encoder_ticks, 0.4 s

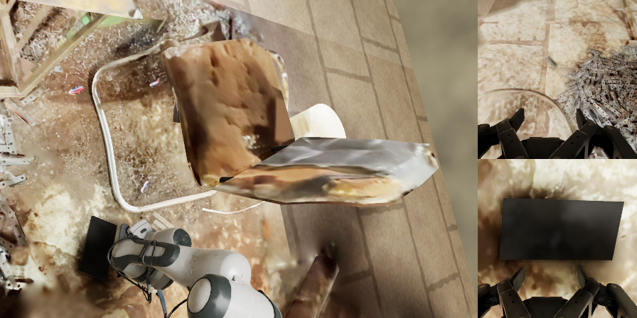R joints -29 12 -8 -161 10 173 -110, 278 -653 12, 0 0 -100, 89 -45 0, 89. L joints 8 -64 3 -162 -1 127 10, 349 475 404, 49 2 -87, 1 -100 -2, 89. Camera 324 166 1376, 10 -74 -67, -26 -67 70
1722,2181,1954,216,2157,4012,796,89,2135,1320,2082,202,2034,3492,2157,89

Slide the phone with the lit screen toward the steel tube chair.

1705,2202,1975,222,2173,4028,782,89,2135,1320,2082,202,2034,3492,2157,89
